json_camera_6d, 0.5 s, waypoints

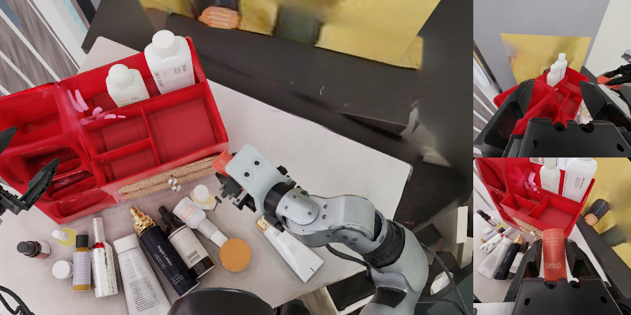R -10 15 752, -63 -39 67, 65 -73 19, 33. L -275 -11 663, 59 -76 28, 81 56 -17, 71. Camera 952, 0 -26 -97
{"right": {"position": [-0.010, 0.015, 0.752], "rotation": [-0.420, -0.559, -0.715, 0.655, -0.732, 0.188], "gripper": 0.033}, "left": {"position": [-0.275, -0.011, 0.663], "rotation": [0.029, -0.331, -0.943, 0.808, 0.563, -0.173], "gripper": 0.071}}

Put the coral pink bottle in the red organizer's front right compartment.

{"right": {"position": [-0.080, -0.060, 0.749], "rotation": [-0.280, -0.655, -0.702, 0.839, -0.522, 0.152], "gripper": 0.000}, "left": {"position": [-0.274, -0.011, 0.663], "rotation": [0.028, -0.332, -0.943, 0.808, 0.563, -0.174], "gripper": 0.071}}
